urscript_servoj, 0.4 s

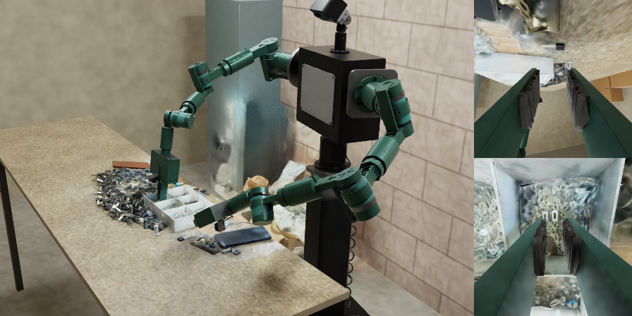R joints -19 89 11 -37 -113 -72 -140, 582 -129 43, 15 8 -99, 21 -98 -5, 16. L joints 20 38 12 -84 43 -12 65, 528 202 94, 35 -74 -58, 91 42 2, 26. Camera 947 1676 862, -32 -88 -34, -94 34 0
servoj([-0.3248, 1.5482, 0.1936, -0.6501, -1.9720, -1.2489, -2.4508]) # right
rq_move(205) # right
servoj([0.3551, 0.6717, 0.2054, -1.4684, 0.7425, -0.2142, 1.1428]) # left
rq_move(174) # left

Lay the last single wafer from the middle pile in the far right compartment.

servoj([-0.2918, 1.5035, 0.1846, -0.7563, -1.9586, -1.2997, -2.3948]) # right
rq_move(203) # right
rq_move(171) # left
